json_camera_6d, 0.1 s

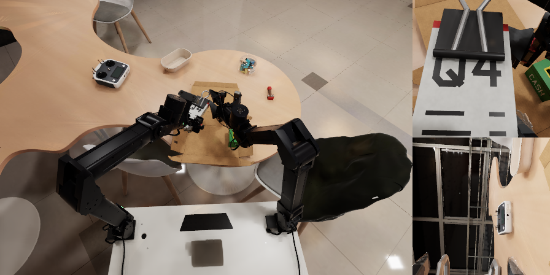R 19 -168 910, -56 -70 44, 0 54 84, 61. L -62 -80 850, 34 -19 92, 88 40 -24, 70. Camera 875, 1 -53 -85
{"right": {"position": [0.019, -0.168, 0.910], "rotation": [0.826, -0.473, 0.307, -0.004, 0.540, 0.842], "gripper": 0.061}, "left": {"position": [-0.062, -0.080, 0.850], "rotation": [0.324, -0.894, -0.309, 0.883, 0.403, -0.241], "gripper": 0.070}}

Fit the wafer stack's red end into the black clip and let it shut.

{"right": {"position": [0.022, -0.161, 0.904], "rotation": [0.772, -0.530, 0.350, -0.009, 0.541, 0.841], "gripper": 0.062}, "left": {"position": [-0.062, -0.080, 0.850], "rotation": [0.324, -0.894, -0.309, 0.883, 0.403, -0.242], "gripper": 0.059}}
